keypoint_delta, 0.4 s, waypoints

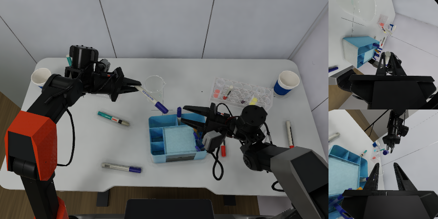R 58 626 304, -95 4 32, 13 -86 49, 36. L -90 624 396, 85 48 23, 38 -85 36, 13. Camera 853, -1 89 45, 100 1 0

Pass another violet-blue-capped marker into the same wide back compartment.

R502499503498501492495488486 L513510498503501481516478488
